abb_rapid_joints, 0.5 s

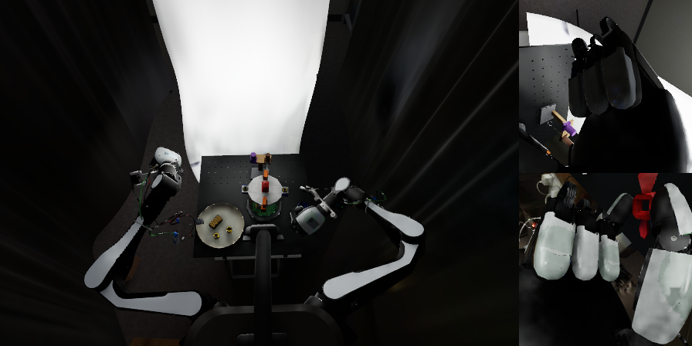R joints -28 -55 73 -111 86 -53, 346 -145 85, 15 12 -98, 69 -72 2, 20, tips 40 93 67, 43 51 75, 23 76 1, 39 72 -12, 53 71 -25. L joints -12 -39 54 53 51 44, 468 363 215, 0 0 -100, 100 1 0, 94, tips 28 -133 77, 31 -13 89, 15 -76 10, 31 -76 -4, 44 -76 -15. Camera -127 35 1157, 54 -3 -84, -4 -100 1
T_ROB_R: MoveAbsJ [-27.9,-55.2,72.6,-111.1,85.9,-53.2], vmax, fine, tool0;
T_ROB_R: g_MoveTo 20.1;
T_ROB_R: Set_thumb [40.0,93.5,67.4];
T_ROB_R: Set_index [43.2,50.9,75.3];
T_ROB_R: Set_middle [23.1,75.8,0.5];
T_ROB_R: Set_ring [38.7,72.2,-11.8];
T_ROB_R: Set_little [53.3,71.1,-24.9];
T_ROB_L: MoveAbsJ [-11.7,-38.5,54.4,52.9,50.8,44.3], vmax, fine, tool0;
T_ROB_L: g_MoveTo 94.0;
T_ROB_L: Set_thumb [27.7,-133.2,77.1];
T_ROB_L: Set_index [31.3,-13.0,88.7];
T_ROB_L: Set_middle [14.8,-76.5,9.9];
T_ROB_L: Set_ring [30.5,-76.3,-3.8];
T_ROB_L: Set_little [43.9,-76.4,-14.7];

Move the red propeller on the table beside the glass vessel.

T_ROB_R: MoveAbsJ [-36.4,-61.1,69.4,-113.1,82.7,-62.7], vmax, fine, tool0;
T_ROB_R: g_MoveTo 0.0;
